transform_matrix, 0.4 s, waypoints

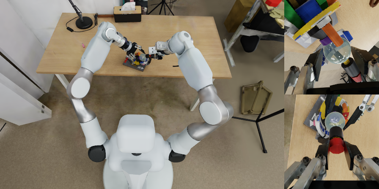R 563 -83 135, 47 40 -79, 83 9 54, 25. L 587 -27 91, 5 -67 -74, 64 -55 54, 50. Camera -131 -18 877, 48 -1 -88, 0 -100 1
right matrix: -0.287 0.835 0.470 0.563 0.911 0.086 0.402 -0.083 0.295 0.544 -0.785 0.135; gripper: 0.025
left matrix: 0.768 0.639 0.052 0.587 0.503 -0.550 -0.667 -0.027 -0.398 0.538 -0.743 0.091; gripper: 0.050

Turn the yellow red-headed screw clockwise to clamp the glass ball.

right matrix: -0.050 0.926 0.375 0.564 0.911 -0.112 0.398 -0.082 0.410 0.362 -0.837 0.135; gripper: 0.012
left matrix: 0.768 0.639 0.051 0.587 0.502 -0.551 -0.666 -0.027 -0.398 0.537 -0.744 0.090; gripper: 0.037
